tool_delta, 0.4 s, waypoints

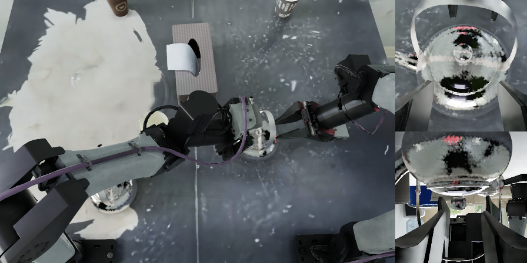R 200 628 233, -63 77 -9, 10 -4 -99, 34. L 116 634 223, 89 40 22, 23 1 -97, 60. Camera 728, 0 94 34, 100 0 0

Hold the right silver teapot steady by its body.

R491493511503500498500 L496498504500500500500
